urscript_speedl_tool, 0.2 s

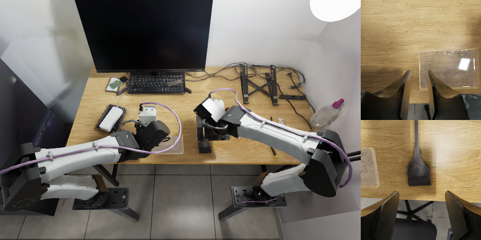R 132 720 369, -4 88 47, 100 2 5, 70. L -111 719 373, 0 61 79, 100 1 -1, 24. Camera 828, 1 85 53, 100 -2 0

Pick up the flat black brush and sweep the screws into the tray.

speedl(in_tool([0.000, 0.000, 0.000, 0.00, 0.00, 0.00]), a=5) # right
rq_move(49) # right
speedl(in_tool([-0.002, 0.002, 0.000, -0.01, 0.01, -0.01]), a=5) # left
rq_move(186) # left
